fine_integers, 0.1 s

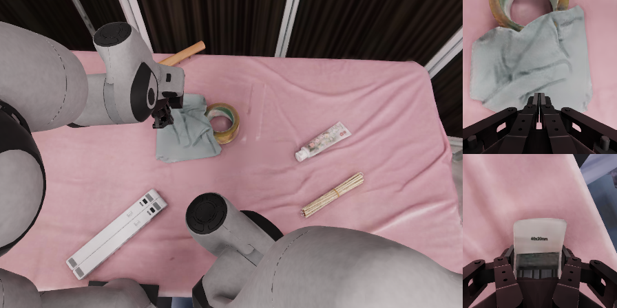R 152 -23 35, -9 -19 -98, -92 40 0, 51. L 478 186 78, 1 -13 -99, -100 -5 0, 1. Camera 90 1 853, 36 1 -93, 6 -100 1
15188,-2303,3536,16202,-24758,1647,5145,47832,18590,7763,22129,-20944,1439,139

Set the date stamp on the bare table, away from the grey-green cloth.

15155,-2174,3073,16253,-24785,1836,1130,48040,18395,7751,22061,-20960,1501,45
